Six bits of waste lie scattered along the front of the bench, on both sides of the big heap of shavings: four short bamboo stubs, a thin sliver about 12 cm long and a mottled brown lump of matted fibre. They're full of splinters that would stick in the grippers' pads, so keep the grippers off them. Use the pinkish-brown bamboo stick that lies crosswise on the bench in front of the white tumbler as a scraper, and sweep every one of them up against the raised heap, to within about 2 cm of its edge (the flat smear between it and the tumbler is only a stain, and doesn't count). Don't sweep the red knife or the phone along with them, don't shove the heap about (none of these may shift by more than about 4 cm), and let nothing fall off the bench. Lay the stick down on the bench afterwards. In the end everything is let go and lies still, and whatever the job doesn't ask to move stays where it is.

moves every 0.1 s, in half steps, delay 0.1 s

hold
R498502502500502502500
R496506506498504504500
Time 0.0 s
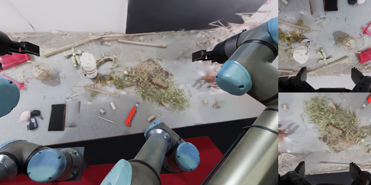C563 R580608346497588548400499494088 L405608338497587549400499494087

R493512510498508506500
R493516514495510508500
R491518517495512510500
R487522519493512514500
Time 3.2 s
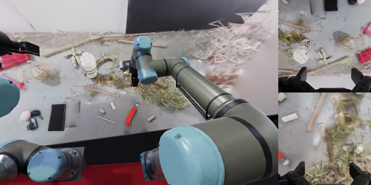C563 R507682360491599506488493599088 L405608338497587549400499494087

R444558464492526495500
R448554464494526496500
R454550467494524494500
R458548467494522494500
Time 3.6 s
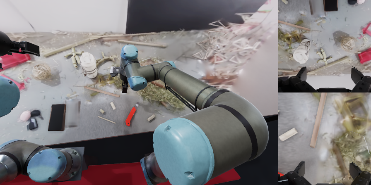C563 R497692353495600503505498600088 L405608338497587549400499494087

R462544467496518494500
R466538472498518496500
R472532474498516496500
R477526478498512498500
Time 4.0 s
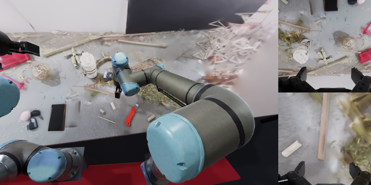C563 R490700348498600501517499598088 L405608338497587549400499494087

R483522481498508498500
R489518487498506498500
R493512491
R496504498
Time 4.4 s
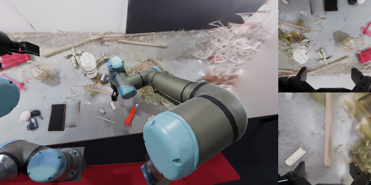C563 R487703345500600500523500597088 L405608338497587549400499494087

hold
hold
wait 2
R502502502500502500462
R504504506500502500462
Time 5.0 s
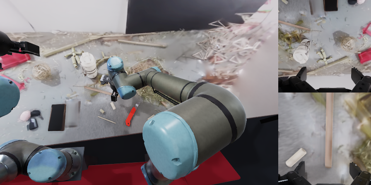C563 R487704344500600500523500597087 L405608338497587549400499494087

R504510506500502500460
R502516504500502500469
R500520502500500500478
R502524500500500500487
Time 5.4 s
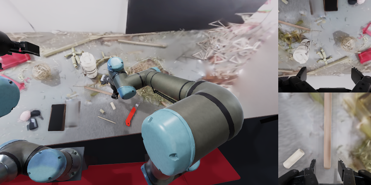C563 R487706345500600500524500597040 L405608338497587549400499494087

R502524500500500500492
R502522500
R502516500
R502512500
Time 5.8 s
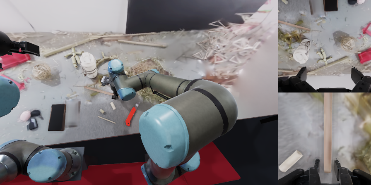C563 R487709345500600500524500597032 L405608338497587549400499494087

R502506500500500500468
R502504500500500500468
R502500500500500500468
R502500500500500500484
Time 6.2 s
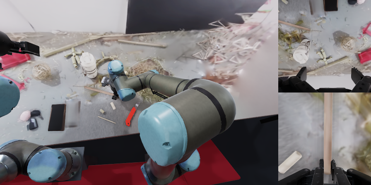C563 R487710345500600500524500597015 L405608338497587549400499494087

R502500500500500500485
R502500500500500500485
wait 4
R500488500
R500476500
R498466502
R498466502
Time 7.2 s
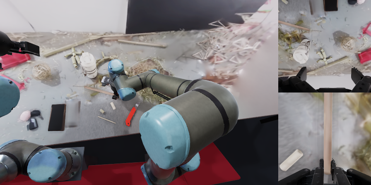C563 R487707345500600500524500597015 L405608338497587549400499494087

R498466502
R498472502
R498484502
R498494502
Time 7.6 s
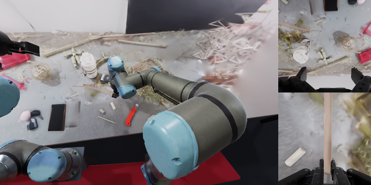C563 R487703345500600500524500597015 L405608338497587549400499494087

hold
hold
R498494476
R498488410500494500490
R506486324500488500490
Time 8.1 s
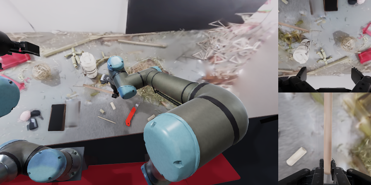C563 R487702340500600500523500597015 L405608338497587549400499494087

R523490265502484500490
R541502254502486500490
R551512289500488500490
R540514358500490500490
